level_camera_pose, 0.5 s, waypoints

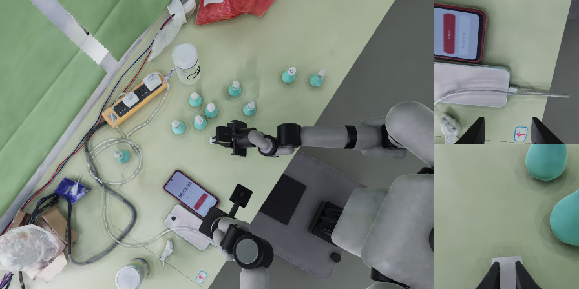R -3 1122 148, -81 59 1, 2 0 100, 10. L 15 972 -91, -1 100 1, 88 1 -48, 30. Camera 1157, 0 99 12, 100 0 0
R499781287419559501502500600010 L504743227499600501588501452030

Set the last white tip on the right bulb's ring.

R522771285441579484474500597008 L504743227499600501588501452032
